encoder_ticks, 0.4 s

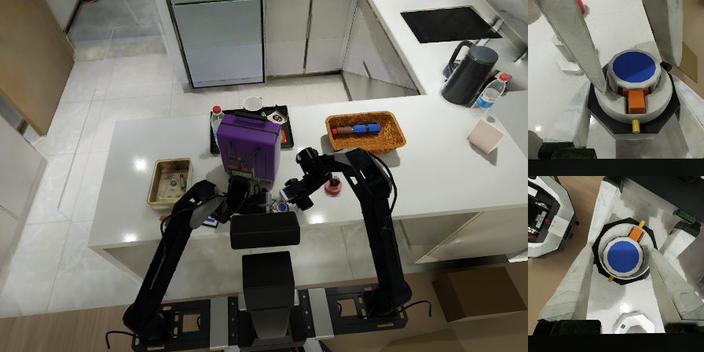R joints 21 130 -80 29 38 -96, 329 -81 76, -13 64 -76, 89 42 20, 50. L joints -36 146 -66 -43 -48 41, 336 -67 47, -2 -92 -39, -99 8 -14, 68. Camera -155 9 1018, 55 -3 -83, -9 -100 -2
2291,3532,1140,2377,2484,961,50,1636,3704,1294,1564,1500,2516,68

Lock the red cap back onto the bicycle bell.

2281,3497,1112,2442,2483,957,50,1636,3703,1294,1564,1501,2516,27
